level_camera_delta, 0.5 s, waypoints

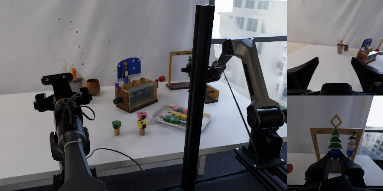R 259 377 1287, -26 7 96, 96 0 26, 24. L -261 307 719, -37 11 92, 93 -2 37, 100. Camera 528, 0 40 92, 100 0 0

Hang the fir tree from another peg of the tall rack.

R498521519498501500489 L500500500
